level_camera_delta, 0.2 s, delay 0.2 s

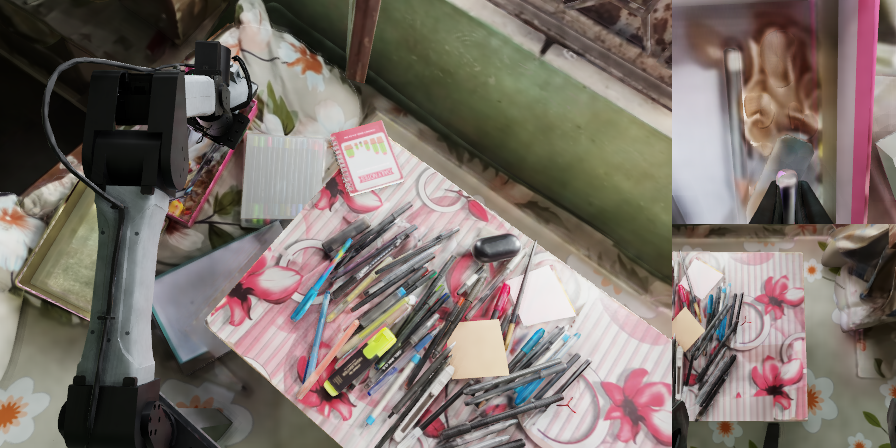R 346 356 -131, 28 89 36, 78 0 -62, 98. L -223 890 510, -11 95 29, 87 23 -43, 10. Camera 774, 0 94 34, 100 0 0

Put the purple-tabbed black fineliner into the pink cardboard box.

L496500504502499501514
